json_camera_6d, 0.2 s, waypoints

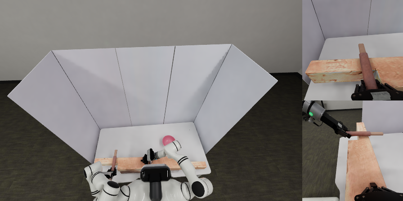R -85 569 1183, -72 47 50, -3 -75 66, 0. L -344 621 1130, -3 -12 99, 100 -1 3, 30. Camera 1421, 1 -66 -75
{"right": {"position": [-0.085, 0.569, 1.183], "rotation": [-0.692, -0.464, -0.553, -0.029, -0.748, 0.663], "gripper": 0.000}, "left": {"position": [-0.344, 0.621, 1.130], "rotation": [-0.007, -0.992, -0.123, 1.000, -0.011, 0.027], "gripper": 0.030}}

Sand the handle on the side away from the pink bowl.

{"right": {"position": [-0.082, 0.571, 1.185], "rotation": [-0.701, -0.458, -0.547, -0.028, -0.748, 0.663], "gripper": 0.000}, "left": {"position": [-0.335, 0.622, 1.131], "rotation": [-0.011, -0.992, -0.122, 1.000, -0.014, 0.025], "gripper": 0.000}}
